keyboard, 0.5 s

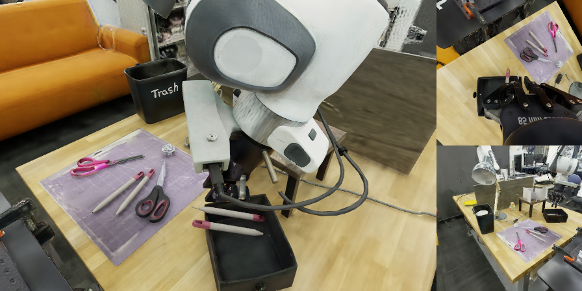R -14 340 317, -41 90 14, -16 -23 96, 21. Camera 486, 0 61 79, 100 1 0

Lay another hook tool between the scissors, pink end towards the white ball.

> d20 f22 s7 i1 e2 j1
